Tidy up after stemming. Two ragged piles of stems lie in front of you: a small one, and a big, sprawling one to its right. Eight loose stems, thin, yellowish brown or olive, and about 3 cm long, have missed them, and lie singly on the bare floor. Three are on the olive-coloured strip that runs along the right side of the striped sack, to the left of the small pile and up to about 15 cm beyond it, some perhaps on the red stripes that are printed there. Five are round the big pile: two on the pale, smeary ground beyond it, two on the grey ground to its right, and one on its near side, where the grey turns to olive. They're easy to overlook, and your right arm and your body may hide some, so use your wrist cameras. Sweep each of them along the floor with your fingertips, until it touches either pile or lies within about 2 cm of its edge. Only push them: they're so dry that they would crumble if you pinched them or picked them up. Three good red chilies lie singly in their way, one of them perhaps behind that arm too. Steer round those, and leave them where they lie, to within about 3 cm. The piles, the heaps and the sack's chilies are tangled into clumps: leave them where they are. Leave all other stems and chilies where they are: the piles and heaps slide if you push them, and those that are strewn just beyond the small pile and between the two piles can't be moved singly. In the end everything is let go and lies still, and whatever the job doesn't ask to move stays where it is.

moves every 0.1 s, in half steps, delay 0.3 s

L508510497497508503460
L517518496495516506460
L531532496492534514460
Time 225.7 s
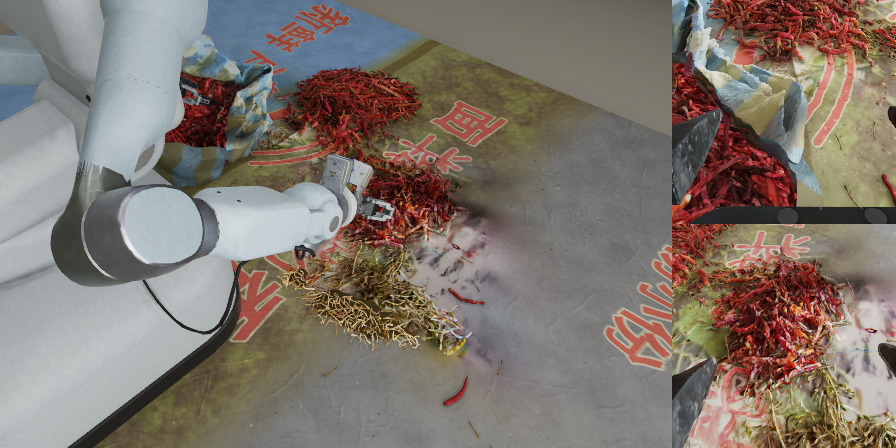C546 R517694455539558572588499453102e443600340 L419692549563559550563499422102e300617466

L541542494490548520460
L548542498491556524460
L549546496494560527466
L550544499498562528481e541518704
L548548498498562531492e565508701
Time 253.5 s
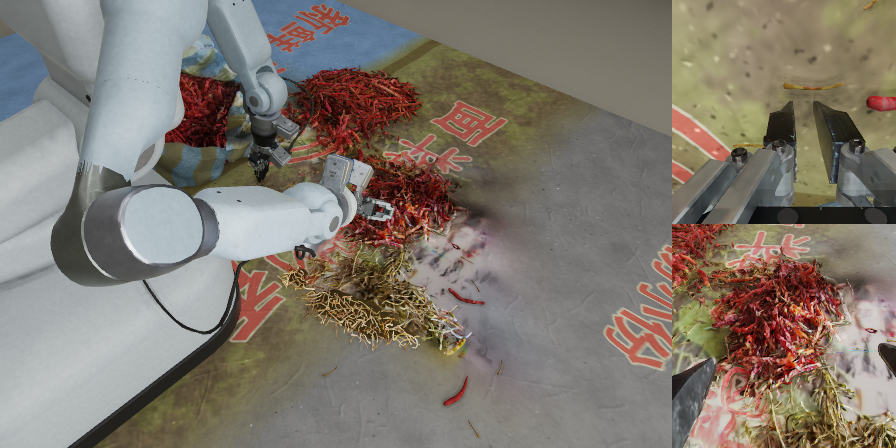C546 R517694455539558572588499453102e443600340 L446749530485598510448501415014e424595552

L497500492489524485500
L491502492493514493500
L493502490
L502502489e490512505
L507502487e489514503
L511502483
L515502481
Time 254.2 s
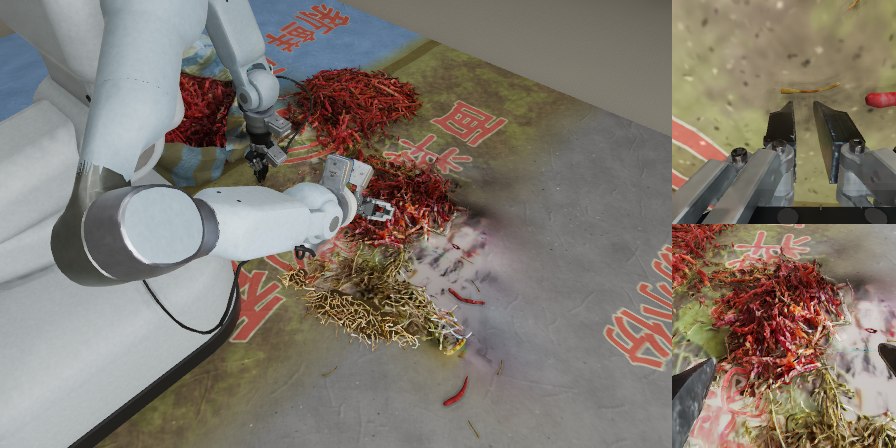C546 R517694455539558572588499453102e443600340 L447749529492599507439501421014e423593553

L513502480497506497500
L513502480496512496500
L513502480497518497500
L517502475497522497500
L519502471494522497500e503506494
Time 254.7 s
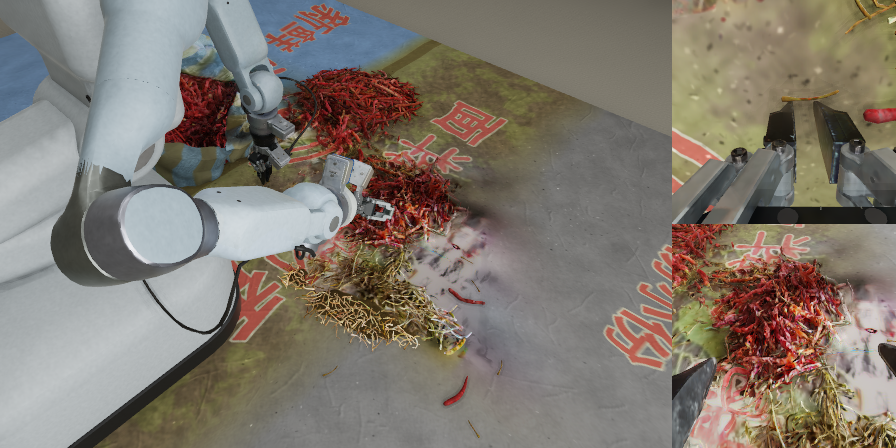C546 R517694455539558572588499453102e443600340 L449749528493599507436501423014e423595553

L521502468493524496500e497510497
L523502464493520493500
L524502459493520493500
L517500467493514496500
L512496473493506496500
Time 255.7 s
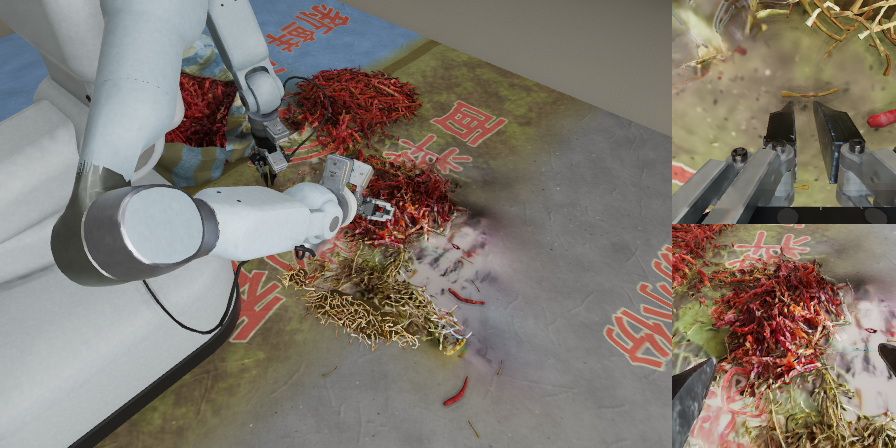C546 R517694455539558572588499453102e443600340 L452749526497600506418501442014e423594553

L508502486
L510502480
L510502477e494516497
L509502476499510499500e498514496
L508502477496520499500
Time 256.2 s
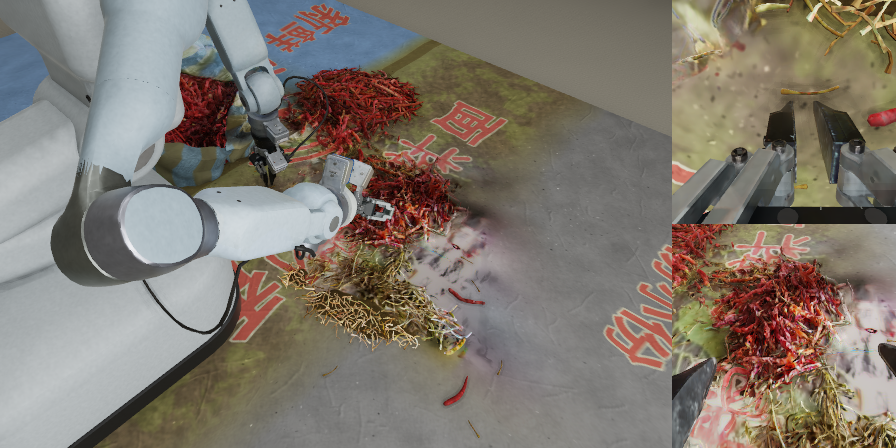C546 R517694455539558572588499453102e443600340 L453749524497600506418501442014e422596553

L507502474496516499500
L506502476496510499500
L505502477
L505502477e486518503
L507502474496500499500e480522506
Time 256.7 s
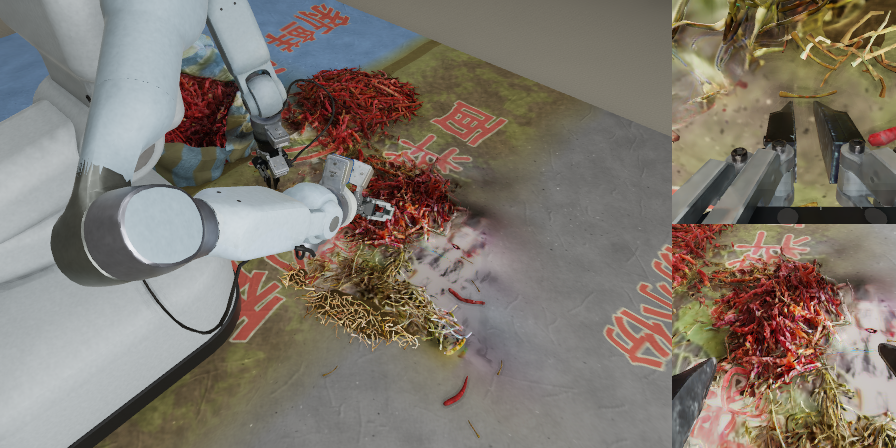C546 R517694455539558572588499453102e443600340 L455749520499600504413501451014e423597552

L507502474494496497500
L507502474
L506502476496500499500
L506502476
L505502477
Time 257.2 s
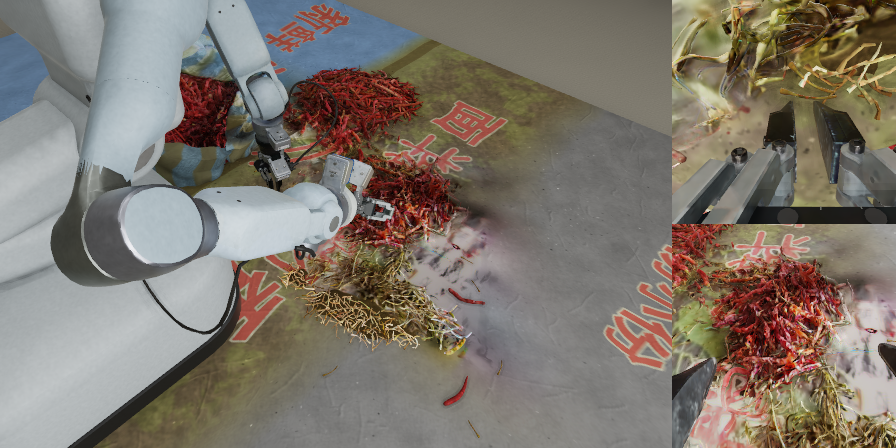C546 R517694455539558572588499453102e443600340 L457749516500600503412501452014e421599552

L499500486e485512508
L494496497e479508514
L486486512
L485478519
L494484516
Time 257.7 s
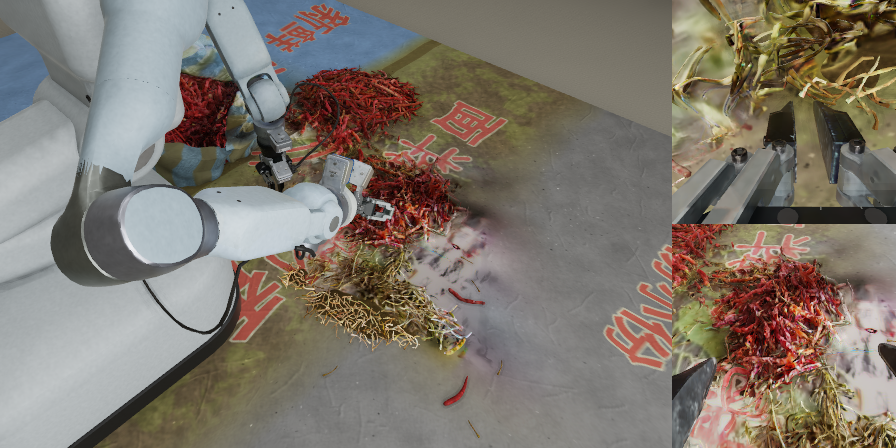C546 R517694455539558572588499453102e443600340 L458749514500600501412501452014e421600552

L499494501
L498498496
hold
hold
hold
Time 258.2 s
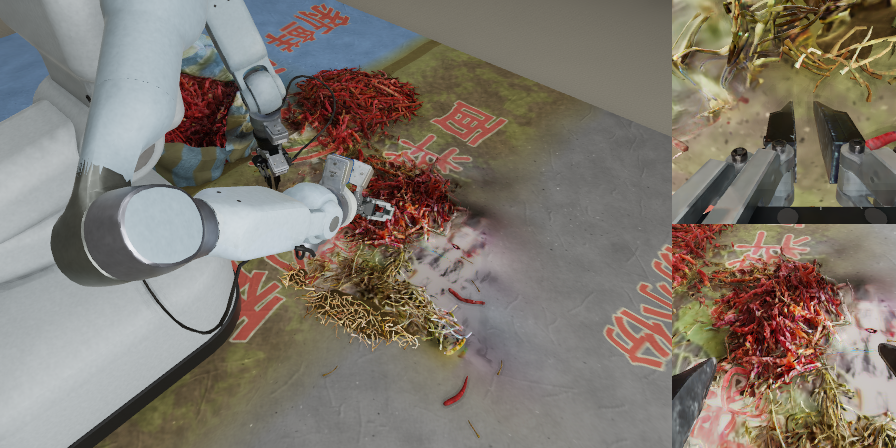C546 R517694455539558572588499453102e443600340 L456746517500600501412500452014e418597556

L499480501
L499462504
L499432510
L495410514
L492430520
L490462523
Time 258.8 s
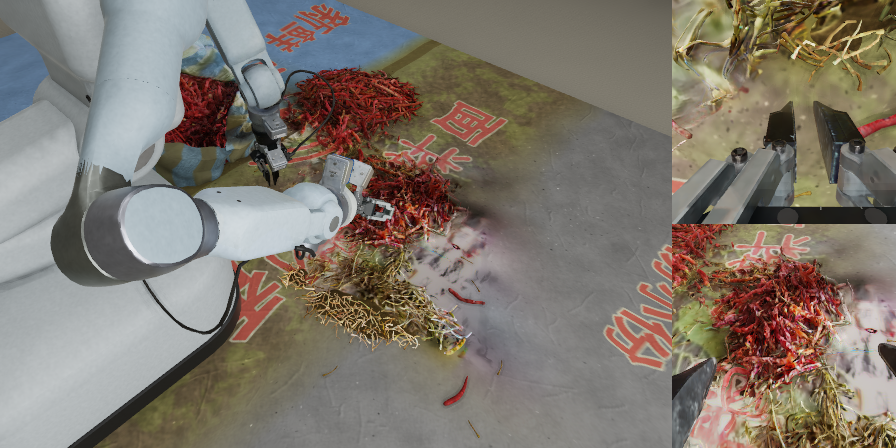C546 R517694455539558572588499453102e443600340 L455739518499600501412500452014e417593559

L488488513e499474507
L495496506e506484500
hold
hold
hold
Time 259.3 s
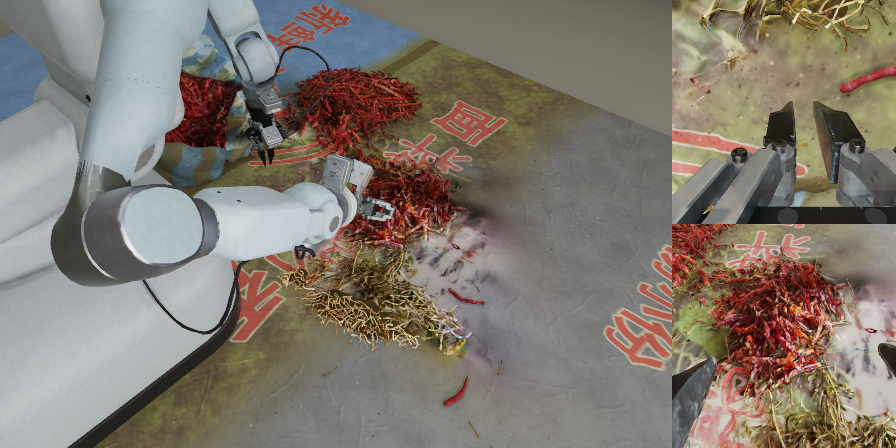C546 R517694455539558572588499453102e443600340 L453729523500600501412500452014e414583564

hold
L502500491497500500500e497504500
L508502477494502497500e493512502
L517502455490504496500e487526502
L521502433486506495500e482542502
L531500419483506495500e476554500
L535498415481506494500e469564498
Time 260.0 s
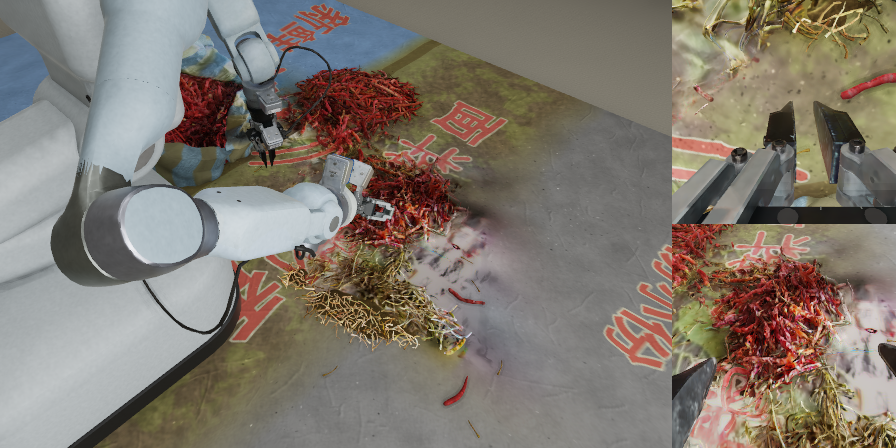C546 R517694455539558572588499453102e443600340 L456729517502600496411500455014e412587564

L543492417481504491500e462570497
L545490424481502491500e454574493
L547488437483498489500e450578489
L545488457485496489500e441580487
L540490480490492491500e436580481
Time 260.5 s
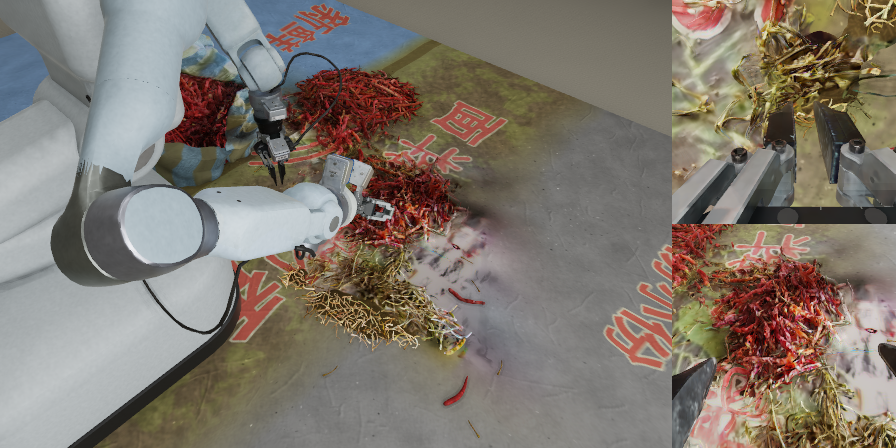C546 R517694455539558572588499453102e443600340 L465728499508598482408501461014e405600563

L533496506493488493500e430580476
L521504530496484496500e425576472
L507514555500480500500e422570469
L489522574503478503500e422564466
L470530589505476507500e421556465
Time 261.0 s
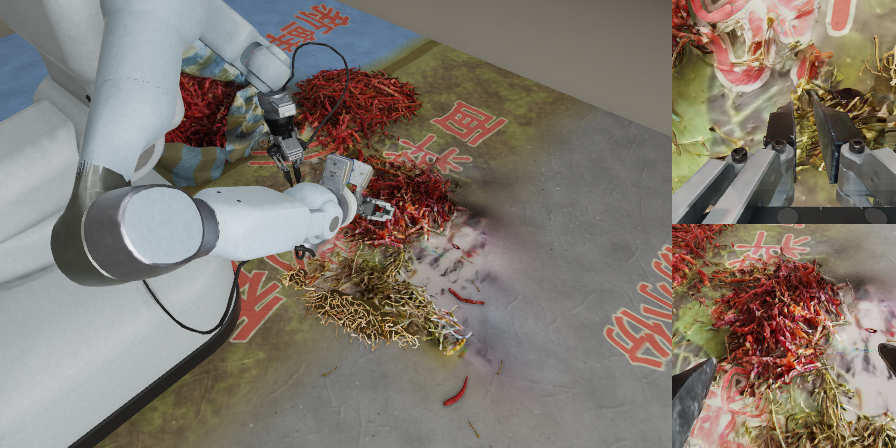C546 R517694455539558572588499453102e443600340 L475726497518596477410506456014e389619558

L448538601506474511500e422548464
L431542605509472514500e423540465
L415542604511474515500e426534465
L408540594509476517500e433528466
L405536586509476517500e441520470
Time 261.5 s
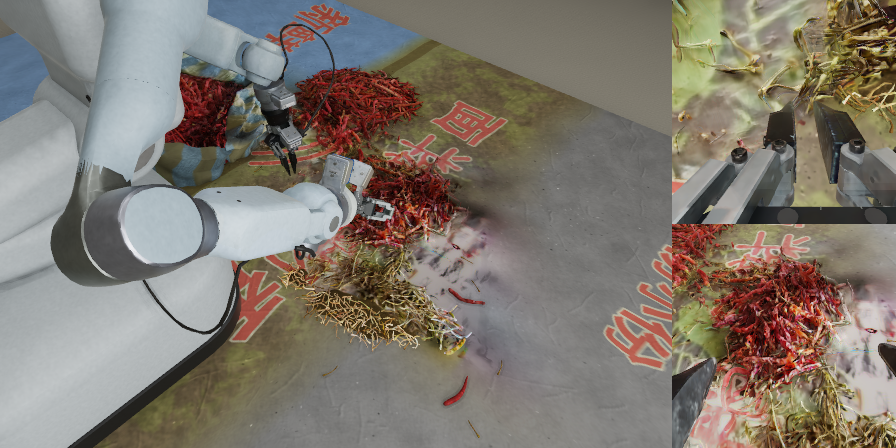C546 R517694455539558572588499453102e443600340 L466734522515598489420505440014e371632550

L410530575508480515500e451516474
L419524559506484514500e459512479
L438518541503488511500e471508484
L461512521502492507500e483504489
L482506511e493502496
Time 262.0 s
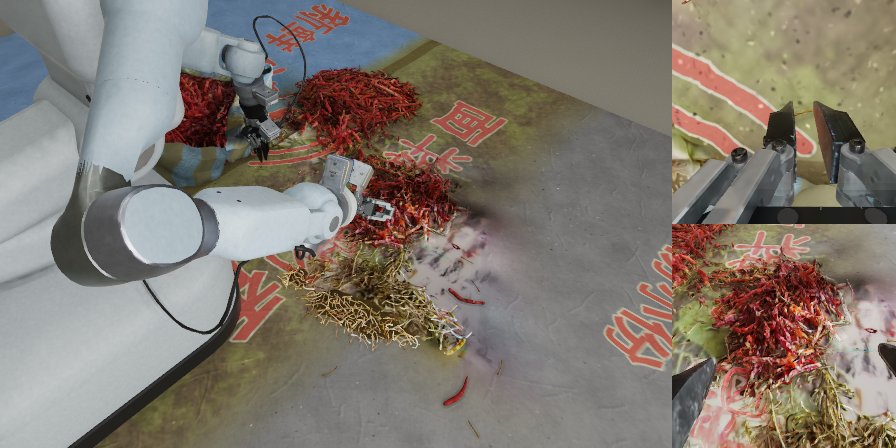C546 R517694455539558572588499453102e443600340 L444741544503600500431502428014e357638543

L492502503
L493502502
L494502500
L494502500
L496500502
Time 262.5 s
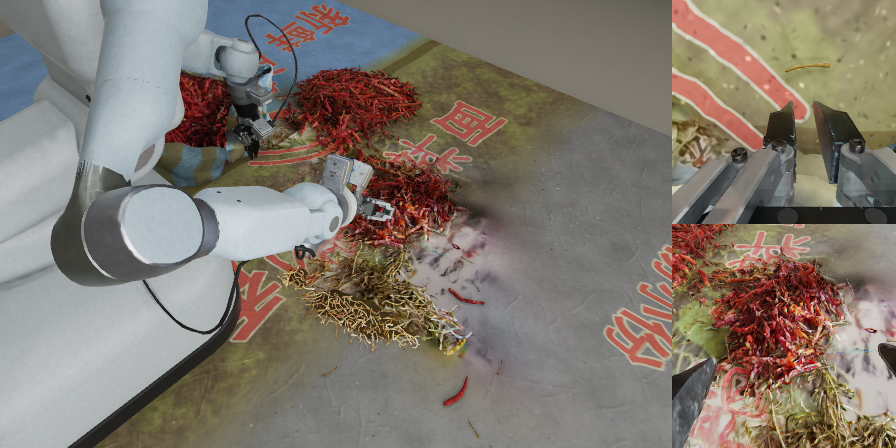C546 R517694455539558572588499453102e443600340 L440743546500600500433501425014e354638542

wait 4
L500502500
L501502499500504500500
L504512498500506500500
L506522497500508500500e507518474
L506522500500508500500e509520470
L501520490
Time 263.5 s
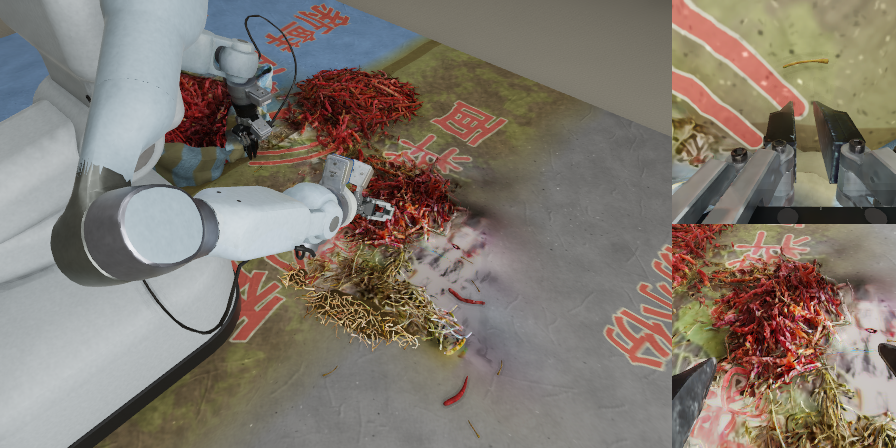C546 R517694455539558572588499453102e443600340 L439744546500600500432500426014e354639541

L503514497500504500500
L506510497500506500500
L507510495500506500500
L508506497500508500500e506512479
L508504497e503514476
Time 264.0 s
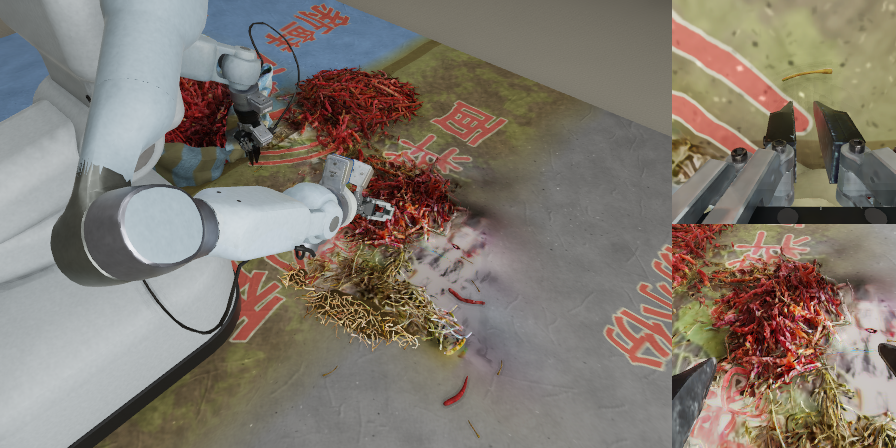C546 R517694455539558572588499453102e443600340 L440748546499600500429500430014e356642537

L507506490
L508504491
L511502488
L514500485
L514500485e508512477
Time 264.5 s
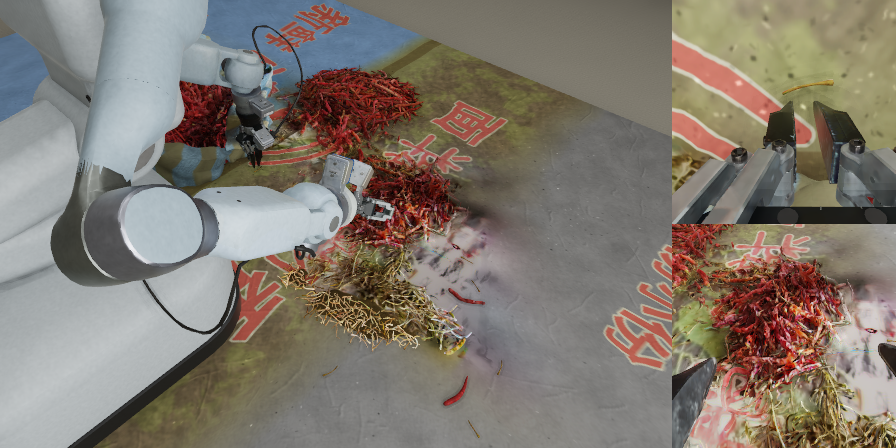C546 R517694455539558572588499453102e443600340 L442749545499600500427500432014e358644533

L515502484e510514474
L513502480
L511500485501510501500
L511502485501520501500
L513500482500524500500
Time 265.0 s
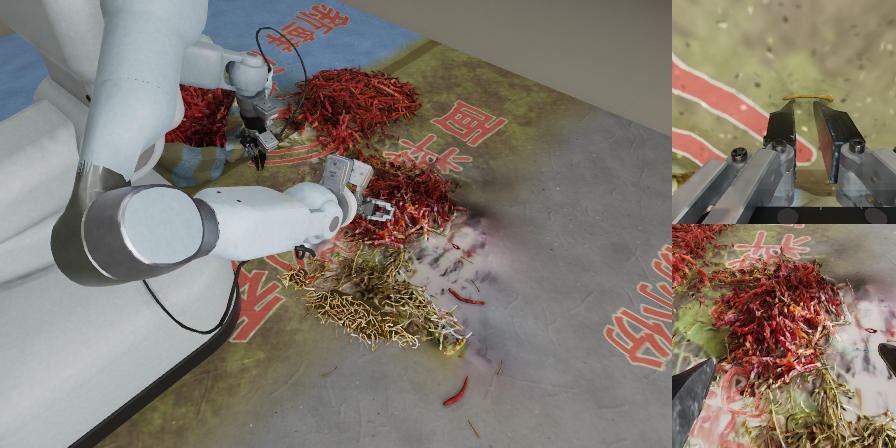C546 R517694455539558572588499453102e443600340 L445749542499600501426500433014e361645531

L512500484501524501500
L503498494500514500500
L497494506
L491496519
L491500516
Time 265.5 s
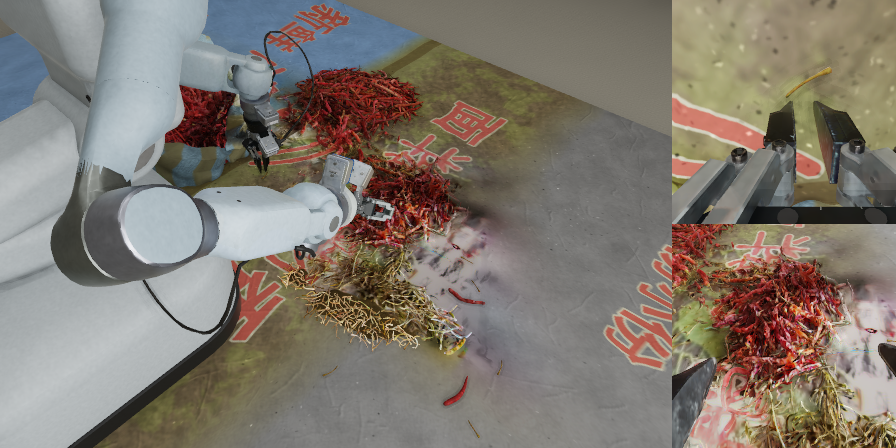C546 R517694455539558572588499453102e443600340 L447749539499600501416500445014e362645532

L498502509
L503504500
L508504491
L509502487
L511502485
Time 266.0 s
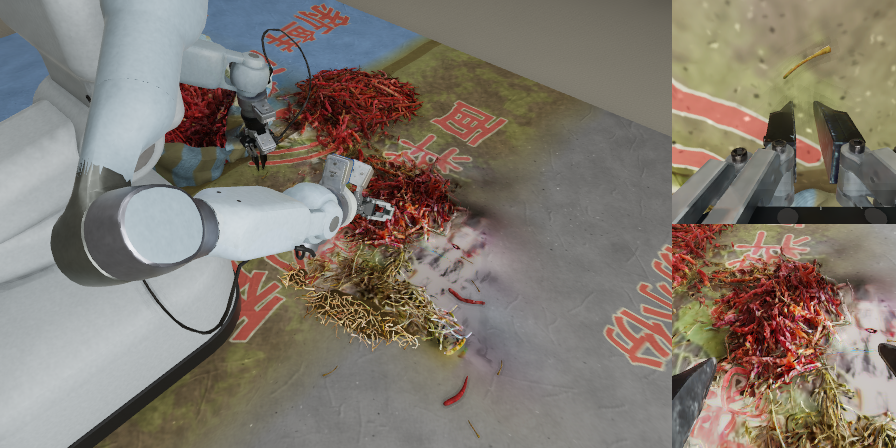C546 R517694455539558572588499453102e443600340 L445749542499600501417500445014e361644533

L512502484
L512502481501512501500
L510502480501524501500
L510502477500528500500
L508502480500526500500
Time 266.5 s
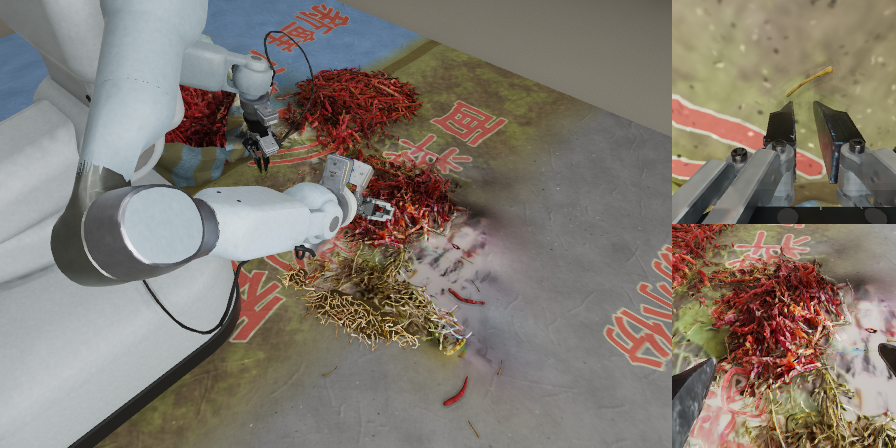C546 R517694455539558572588499453102e443600340 L447749539499600502415500447014e363645532

L506502479501526501500
L508502477501528501500
L507502474500526500500
L505502474500524500500
L501498490500516500500e505488521
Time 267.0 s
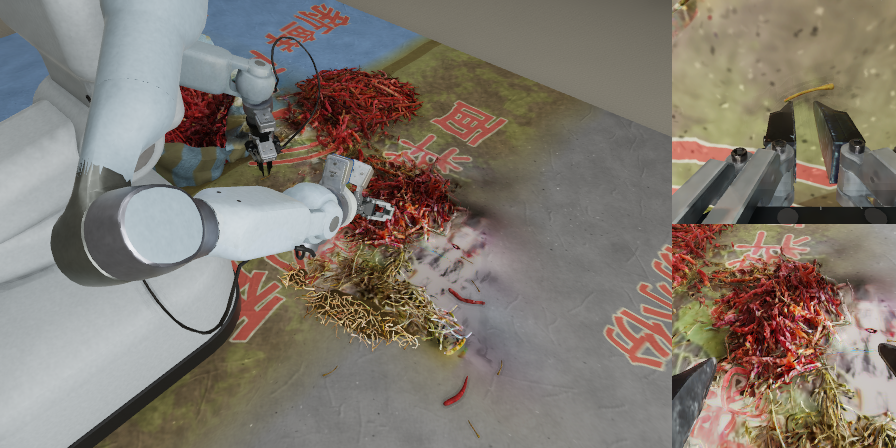C546 R517694455539558572588499453102e443600340 L449749535499600504405500469014e365644534

L497494506500506500500e503486527
L497496524
L501500523
L502504510
L503504503
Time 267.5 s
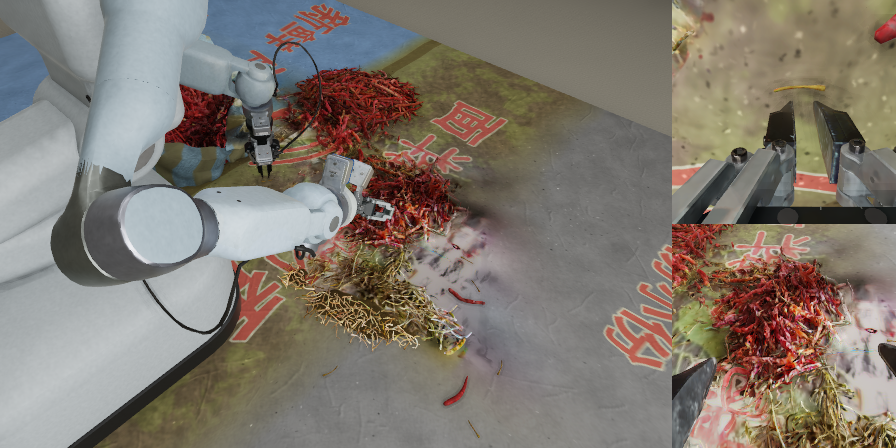C546 R517694455539558572588499453102e443600340 L449749534499600504402500479014e366642537

L505502491
L506502484
L508502477500506500500e510496507
L506502473500512500500e512494511
L500500500500500500500
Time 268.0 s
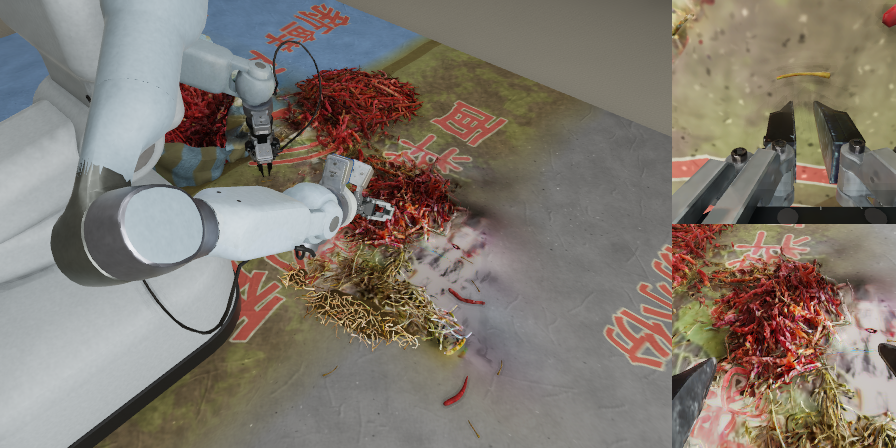C546 R517694455539558572588499453102e443600340 L449749535499600505402500478014e366642538

L500500500500500500500
L500500506
L503500497
L503500497
L506500497507500501500
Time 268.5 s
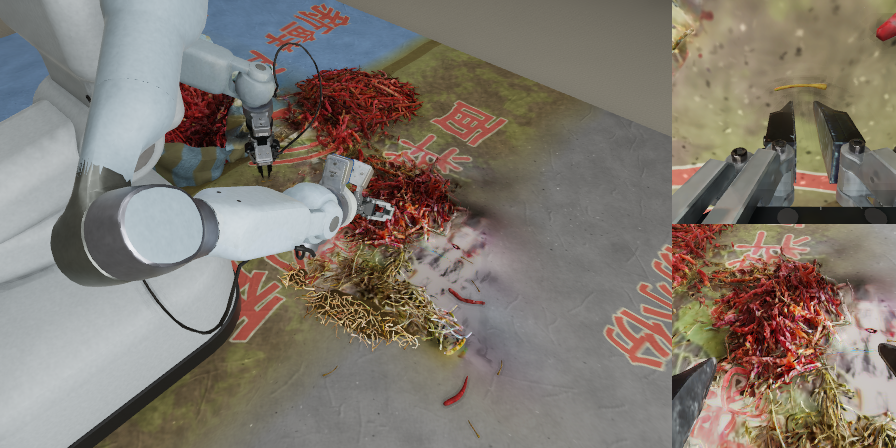C546 R517694455539558572588499453102e443600340 L449749533499600505402500480014e367641538

L507500498517496502500
L507500493519496503500
L505500491517496505500
L502502491509498502500
L504502493
L504502493
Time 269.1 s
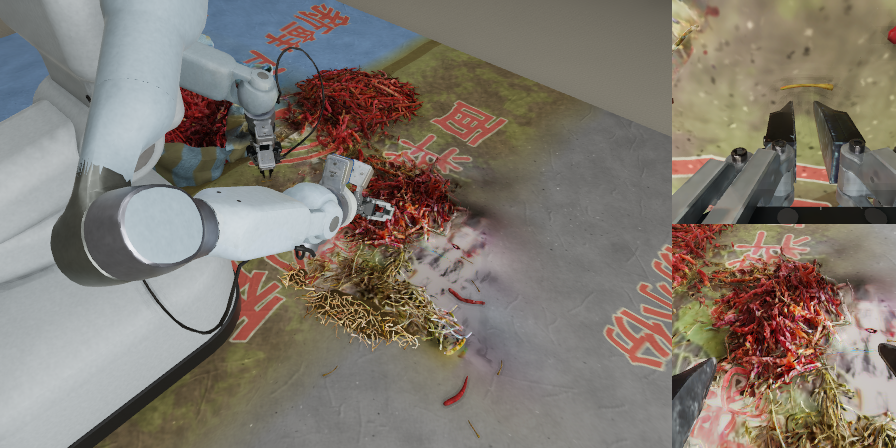C546 R517694455539558572588499453102e443600340 L450749533496598518403500476014e370642537

L504502487
L505502480500508500500
L503502479500514500500
L505502474500522500500
L503502476500526500500
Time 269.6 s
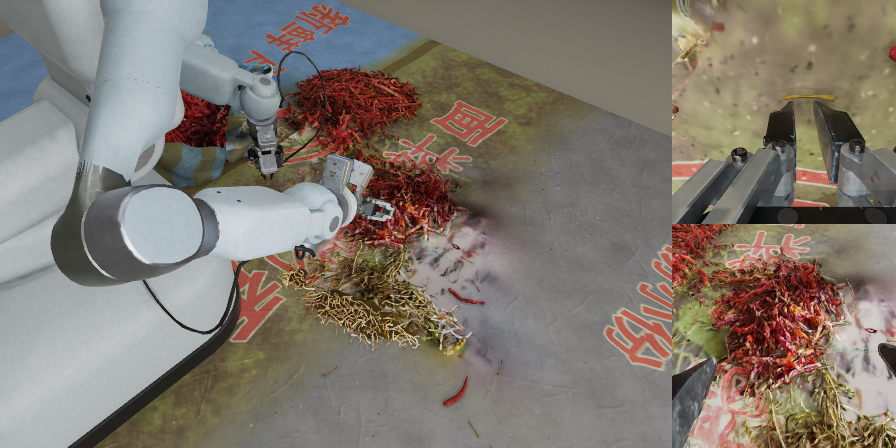C546 R517694455539558572588499453102e443600340 L451749531496598519403501477014e371643535

L502502477500526500500
L501502479500526500500
L501502479499520501500
L499502480499516501500e508490515
L500498492500510500500e506488520
